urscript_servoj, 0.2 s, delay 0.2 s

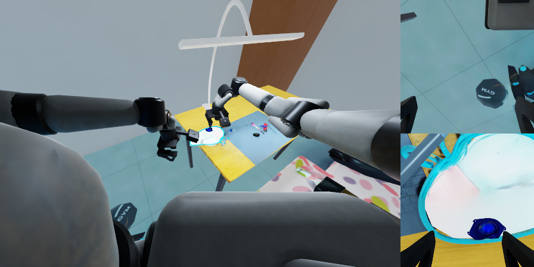R joints -55 9 -38 -60 -38 -79 -93, 538 -23 62, 0 1 -100, -29 96 1, 60. L joints -74 73 -82 -139 6 54 -59, 350 176 89, 0 0 -100, -100 2 0, 89. Torso joints 480. Base. Camera 67 60 479, 70 0 -72, 0 -100 0
servoj([-0.9512, 0.1623, -0.6603, -1.0547, -0.6683, -1.3736, -1.6263]) # right
rq_move(85) # right
servoj([-1.2924, 1.2664, -1.4346, -2.4249, 0.0971, 0.9475, -1.0213]) # left
rq_move(2) # left
set_torso([0.480])
set_base([0.000, 0.000, 0.0000])

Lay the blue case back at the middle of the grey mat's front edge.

rq_move(84) # right
set_base([0.019, 0.004, 0.0376])
